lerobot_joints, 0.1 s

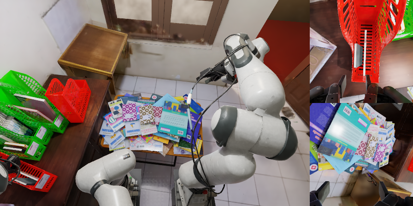R joints 13 -6 -34 -116 33 96 134, 494 -255 403, 3 62 -79, -30 76 58, 89. L joints 26 -77 38 -140 45 81 -21, -52 556 445, 3 21 -98, 96 -28 -3, 40. Camera -151 20 1129, 56 0 -83, 1 -100 1
{"right_j1.pos": 12.7, "right_j2.pos": -6.4, "right_j3.pos": -34.3, "right_j4.pos": -115.8, "right_j5.pos": 33.0, "right_j6.pos": 96.4, "right_j7.pos": 134.2, "right_grip.pos": 99, "left_j1.pos": 26.2, "left_j2.pos": -77.2, "left_j3.pos": 37.7, "left_j4.pos": -139.6, "left_j5.pos": 45.1, "left_j6.pos": 81.0, "left_j7.pos": -21.0, "left_grip.pos": 45}

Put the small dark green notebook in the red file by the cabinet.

{"right_j1.pos": 12.7, "right_j2.pos": -6.4, "right_j3.pos": -34.3, "right_j4.pos": -115.8, "right_j5.pos": 33.0, "right_j6.pos": 96.4, "right_j7.pos": 134.2, "right_grip.pos": 100, "left_j1.pos": 26.0, "left_j2.pos": -75.8, "left_j3.pos": 37.0, "left_j4.pos": -138.3, "left_j5.pos": 42.9, "left_j6.pos": 79.1, "left_j7.pos": -20.8, "left_grip.pos": 45}
